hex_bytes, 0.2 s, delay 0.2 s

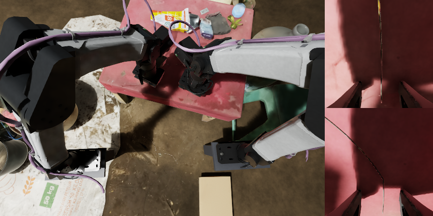R 128 550 210, 1 100 1, 90 0 -45, 40. L -40 550 247, 0 100 1, 89 0 -46, 39. Camera 563, 2 97 23, 100 -2 0

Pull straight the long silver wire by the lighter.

7F97F97ED81280A80BE8C804804800800800800E93
